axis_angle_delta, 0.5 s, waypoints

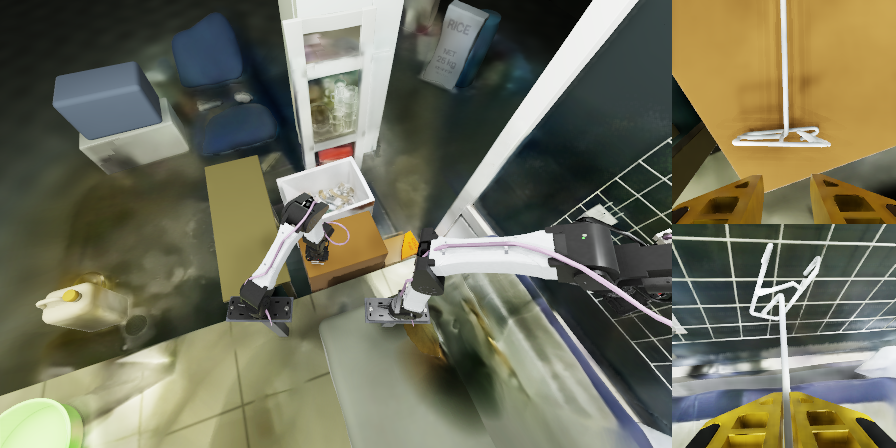R -39 -561 768, 11 -81 -58, -95 -25 17, 3. L 291 59 77, 11 0 -99, -7 -100 -1, 24. Camera -197 -12 1264, 49 -1 -87, 1 -100 1

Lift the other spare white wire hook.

right position: -6.9 -4.7 -1.2; rotation: -0.21 0.97 0.14 19.0; gripper: 0.0
left rotation: 0.51 0.82 -0.24 0.4; gripper: 2.4
